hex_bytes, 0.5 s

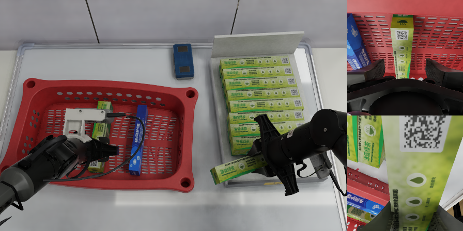R 174 711 228, -39 92 4, 32 17 -93, 26. L -200 773 289, 4 90 43, -100 2 5, 65. Camera 868, 0 90 43, 100 0 0

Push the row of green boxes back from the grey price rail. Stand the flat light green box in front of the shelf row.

A1F8188517858BCA12E638007F07FC80980780358D
